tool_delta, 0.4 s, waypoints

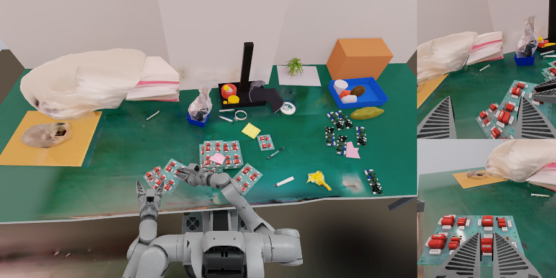R -207 1220 613, -77 48 41, 48 2 88, 21. L -331 1137 523, -17 36 92, 96 26 7, 119. Camera 1384, -2 82 57, 100 3 0

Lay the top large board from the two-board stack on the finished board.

R511483609508496493493 L500500500500500500500
